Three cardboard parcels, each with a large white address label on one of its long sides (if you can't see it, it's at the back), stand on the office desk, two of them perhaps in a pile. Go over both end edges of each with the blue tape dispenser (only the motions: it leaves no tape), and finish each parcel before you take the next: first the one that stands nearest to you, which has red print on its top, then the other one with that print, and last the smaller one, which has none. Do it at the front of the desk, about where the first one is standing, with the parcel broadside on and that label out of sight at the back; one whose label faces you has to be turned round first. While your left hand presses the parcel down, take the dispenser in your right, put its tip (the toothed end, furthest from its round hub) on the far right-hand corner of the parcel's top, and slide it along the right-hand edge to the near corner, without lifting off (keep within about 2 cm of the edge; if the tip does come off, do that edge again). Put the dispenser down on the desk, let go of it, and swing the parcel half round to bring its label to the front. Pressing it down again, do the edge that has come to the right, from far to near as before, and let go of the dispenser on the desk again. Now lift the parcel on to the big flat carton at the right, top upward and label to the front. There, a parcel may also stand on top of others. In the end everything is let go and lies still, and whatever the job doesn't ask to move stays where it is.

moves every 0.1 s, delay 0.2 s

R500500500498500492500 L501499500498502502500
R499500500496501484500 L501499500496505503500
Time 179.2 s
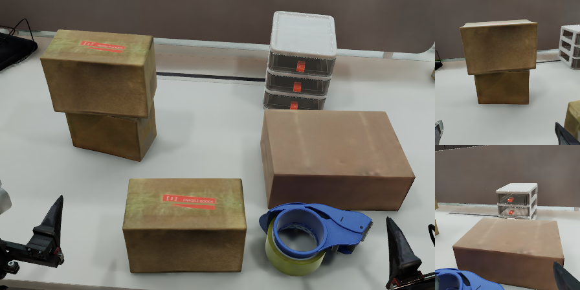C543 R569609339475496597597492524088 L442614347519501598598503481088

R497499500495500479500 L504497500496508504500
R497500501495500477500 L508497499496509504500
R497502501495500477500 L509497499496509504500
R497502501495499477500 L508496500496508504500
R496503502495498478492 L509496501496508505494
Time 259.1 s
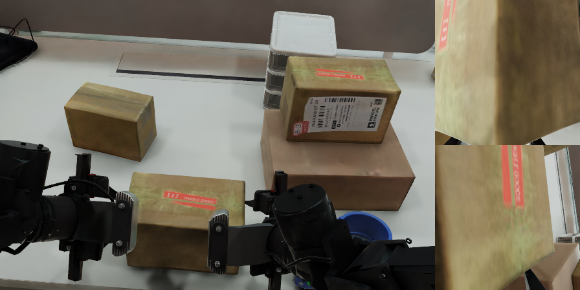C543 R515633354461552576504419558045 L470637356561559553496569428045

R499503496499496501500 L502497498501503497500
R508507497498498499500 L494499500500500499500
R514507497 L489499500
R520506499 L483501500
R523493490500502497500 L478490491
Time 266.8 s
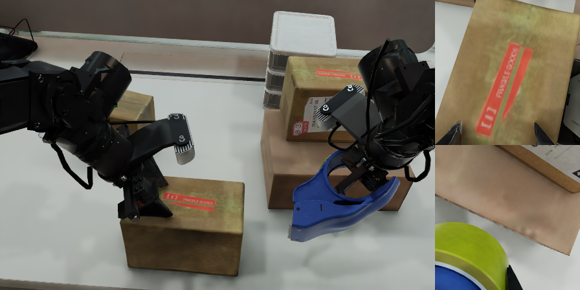C543 R558616367505586551577464553021 L486627355556582510520498402056

R481468516518494494490 L489522491493498508500
R485472514515496496490 L489522491493498508500
R484471514516496497490 L489522490493498508500
R482468515519495495490 L489522490493499508500
R475464515523493495490 L489522490493498508500
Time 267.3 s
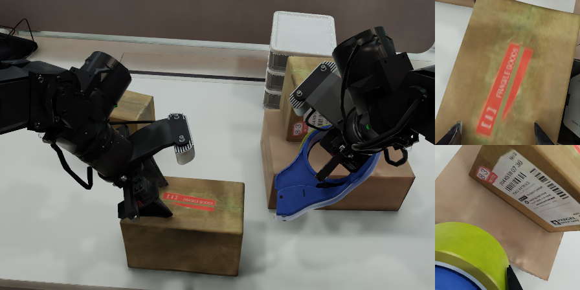C543 R551607372506575566569449551021 L486627355556582510520498402056

R475465514523493495490 L489522491494498508500
R477467512523494494490 L489522490494499508500
R477467510523494495490 L489522490494499508500
R478469508523494495490 L489522490494498508500
R479469506524494495490 L489522490493498508500
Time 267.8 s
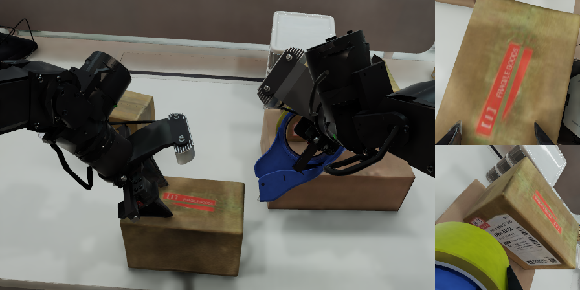C543 R538596376502549587553426541021 L486627355556582510520498402056

R480471502524495495490 L489522491493498509500
R481472500523495496490 L489522491493498509500
R489476500517497499490 L489522490494498508500
R492477498516497500490 L489523490494498508500
R492479496516497499490 L489523490494498508500
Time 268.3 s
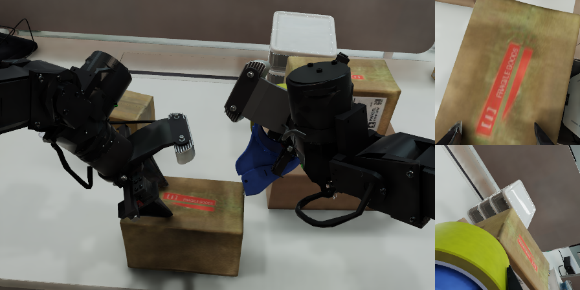C543 R529591376496527596541413526021 L486627355556582510520498402056

R490481495516497499490 L489522490493498509500
R495481498512499501490 L489522491493498509500
R498483497510499502490 L489522491493498509500
R497486496510499502490 L489522490494498508500
R496487494510498501490 L489523490494498508500
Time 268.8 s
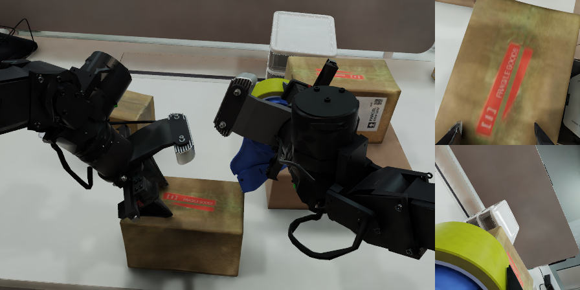C543 R526589374492513599535407515021 L486627355556582509520498402056

R496484494511498501490 L489522490493498508500
R496485494511498501490 L489522490493498509500
R497485496510498502490 L489522490493499508500
R498486498507499503490 L489522491494498508500
R499487500504500504490 L490522491494499508500
